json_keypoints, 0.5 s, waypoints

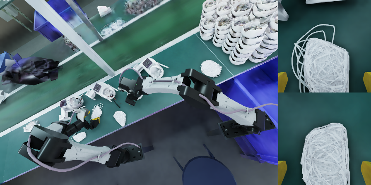R 338 181 32, 31 39 -86, 79 -62 1, 93. L 286 493 31, 56 -48 -68, -65 -76 0, 93. Camera 6 6 719, 43 18 -89, -22 -93 -29
{"right": {"points": [300.5, 133.7, 136.1, 293.7, 215.8, 32.1, 382.9, 146.2, 32.8]}, "left": {"points": [219.3, 550.3, 112.4, 249.3, 450.3, 30.7, 323.0, 535.7, 31.1]}}

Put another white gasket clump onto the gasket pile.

{"right": {"points": [302.8, 138.4, 115.6, 296.5, 220.7, 11.6, 385.6, 150.1, 12.5]}, "left": {"points": [226.9, 540.3, 94.9, 257.6, 438.6, 15.1, 331.4, 525.6, 14.1]}}
